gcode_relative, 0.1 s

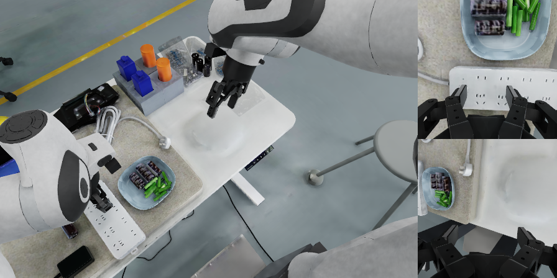R 466 -286 201, -8 41 -91, 16 -89 -42, 85. L 476 89 127, 1 0 -100, -99 -13 -1, 57. Camera 143 0 781, 40 -30 -86, -59 -80 1

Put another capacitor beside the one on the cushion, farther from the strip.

T1 G91 G1 X0.0 Y0.0 Z0.0 A0.0 B0.0 C0.0 S85.0
T2 G91 G1 X0.6 Y-7.7 Z-0.2 A0.0 B0.0 C0.0 S57.1
